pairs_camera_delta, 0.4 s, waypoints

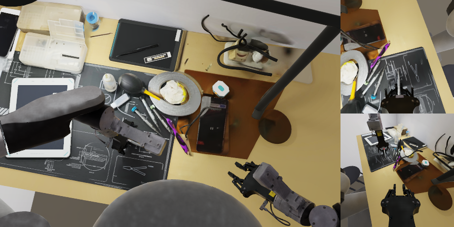R 176 153 1002, -64 -36 68, 62 -76 19, 24. L -116 77 1091, 24 31 92, -40 90 -20, 9. Camera 1096, 0 -23 -97

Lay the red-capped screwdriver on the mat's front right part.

R: position x=+0 y=+0 z=+0 rotation rx=+0.0 ry=+0.1 rz=+0.0 grip=-1 | L: position x=+0 y=-1 z=-3 rotation rx=-0.1 ry=+0.0 rz=+0.1 grip=+15
